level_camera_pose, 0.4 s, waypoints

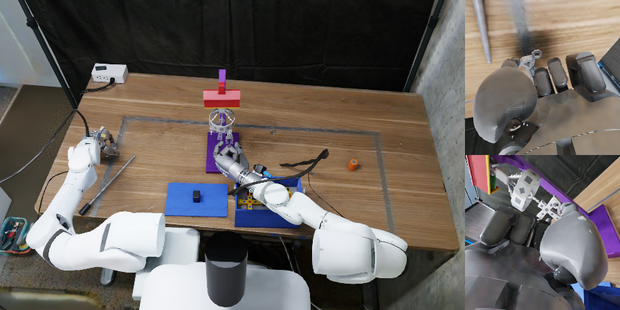R 1 1130 874, 1 15 99, 99 10 -2, 37, tips 9 -136 240, 13 -186 243, 17 -136 140, 37 -141 133, 51 -143 120. L -438 1265 946, 18 98 12, -54 0 84, 27, tips -36 145 237, -35 180 238, -8 145 143, 13 145 141, 30 153 122. Camera 1292, 1 81 59, 100 -1 0
R500782469501515599599510498037t500500500i500500500m500500500r500500500l500500500 L390816486518598512446500584027t500500500i500500500m500500500r500500500l500500500

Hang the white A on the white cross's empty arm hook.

R500782469501515599599510498039 L391812487517598512446499584000
